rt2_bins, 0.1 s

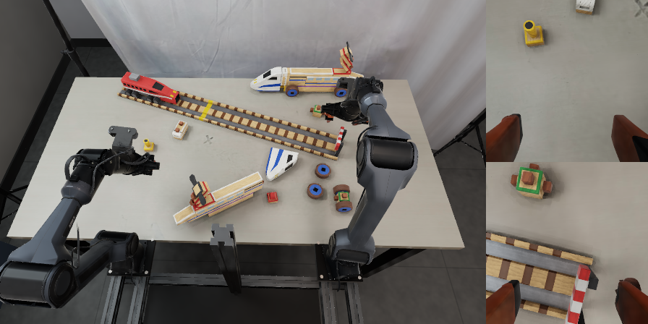R 423 -340 131, 31 -1 -95, -10 -99 -2, 78. L 230 277 162, 49 -5 -87, -11 -99 -1, 70. Camera -192 -49 903, 50 3 -86, 3 -100 -2

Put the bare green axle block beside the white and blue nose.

0 139 131 125 129 129 125 56 128 128 128 128 128 128 71
